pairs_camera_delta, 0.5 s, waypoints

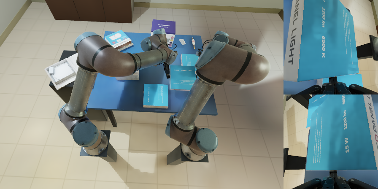R 393 -118 1075, -35 83 44, 3 -46 89, 0. L 189 -127 1079, 25 87 43, -3 45 -89, 0. Camera 986, 2 -49 -87

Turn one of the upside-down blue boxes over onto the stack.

R: position x=-81 y=-56 z=-38 rotation rx=+26.3 ry=+1.2 rz=+0.0 grip=+1 | L: position x=-77 y=-57 z=-39 rotation rx=+26.4 ry=+1.7 rz=-0.4 grip=-1
